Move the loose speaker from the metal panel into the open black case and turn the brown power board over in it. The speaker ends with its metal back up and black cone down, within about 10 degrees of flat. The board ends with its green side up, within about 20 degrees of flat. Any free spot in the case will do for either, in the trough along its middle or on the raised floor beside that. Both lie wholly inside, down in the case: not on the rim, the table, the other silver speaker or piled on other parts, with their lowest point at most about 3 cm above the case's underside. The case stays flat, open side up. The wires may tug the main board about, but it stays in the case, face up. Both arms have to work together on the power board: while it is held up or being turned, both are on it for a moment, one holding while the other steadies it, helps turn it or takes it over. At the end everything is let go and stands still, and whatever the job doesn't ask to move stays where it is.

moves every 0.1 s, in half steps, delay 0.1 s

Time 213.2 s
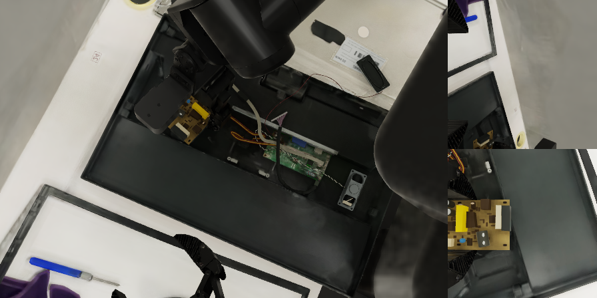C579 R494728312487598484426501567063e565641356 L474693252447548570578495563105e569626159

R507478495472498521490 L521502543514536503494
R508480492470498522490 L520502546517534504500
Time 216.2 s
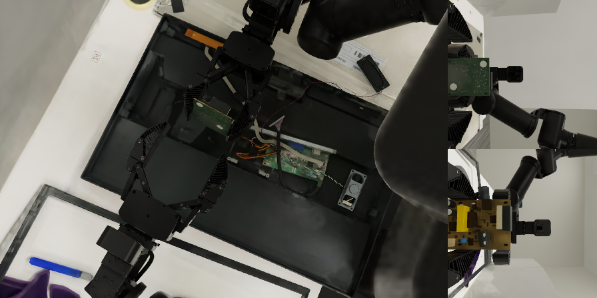C579 R498702298452486413412500548063e577655334 L496692295551500586586500449088e519655191

R497500503
hold
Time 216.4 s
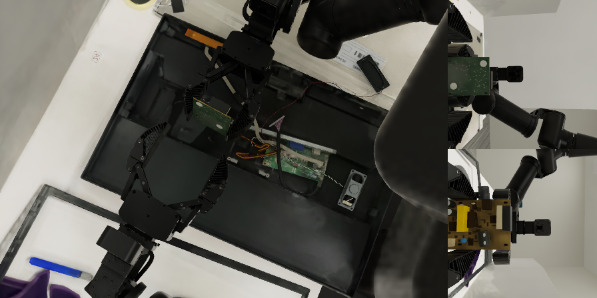C579 R498702298452486413413500548063e577655334 L496692295551500586586500449088e519655191

hold
hold
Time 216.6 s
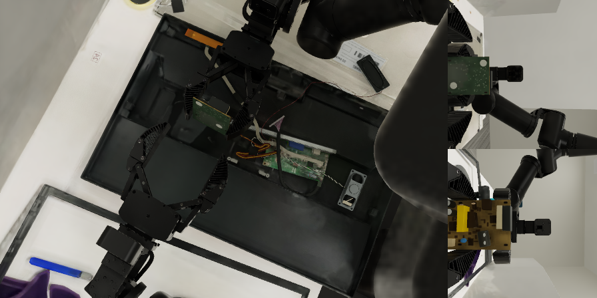C579 R498702298452486413413500549063e577655334 L496692295551500586586500449088e519655191

hold
hold
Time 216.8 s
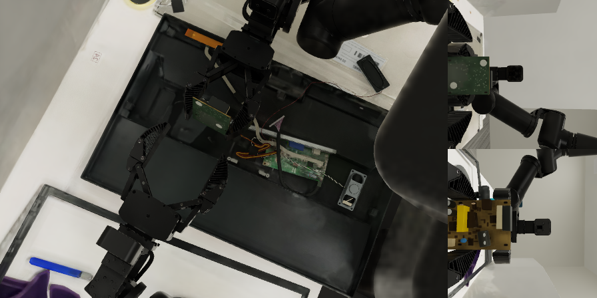C579 R498702298452486413413500549063e577655334 L496692295551500586586500449088e519655191

hold
hold
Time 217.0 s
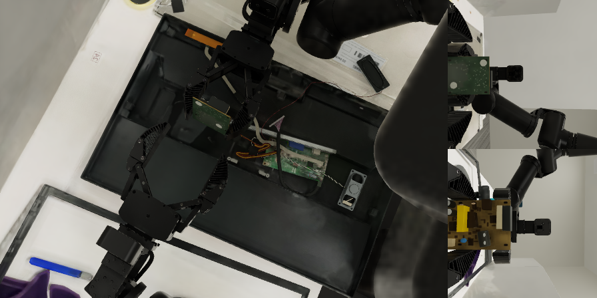C579 R498702298452486413413500549063e577655334 L496692295551500586586500449088e519655191

hold
hold
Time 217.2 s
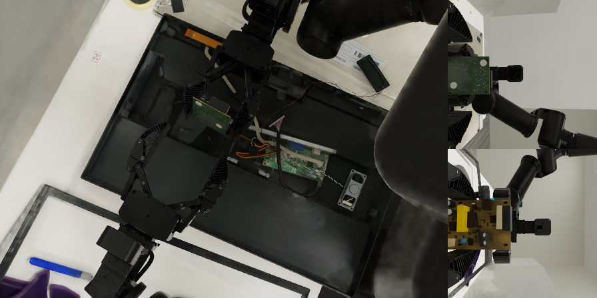C579 R498702298452486413413500549063e577655334 L496692295551500586586500449088e519655191

hold
hold
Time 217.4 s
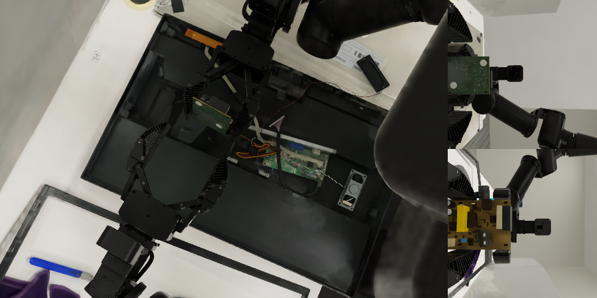C579 R498702298452486413413500549063e577655334 L496692295551500586586500449088e519655191

hold
hold
